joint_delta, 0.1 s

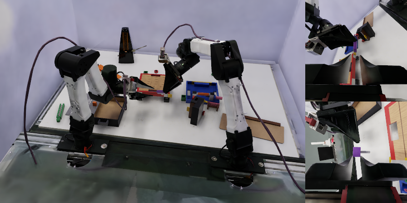R joints 30 124 104 -74 -60 -33, 259 2 134, -46 74 -50, 64 -12 -76, 25. L joints -19 91 17 71 67 44, 248 67 124, 7 -100 -3, -75 -3 -66, 29. Camera -714 -79 863, 77 11 -63, 14 -99 0

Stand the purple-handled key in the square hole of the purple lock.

R500500500500500500484 L492502499510491489501
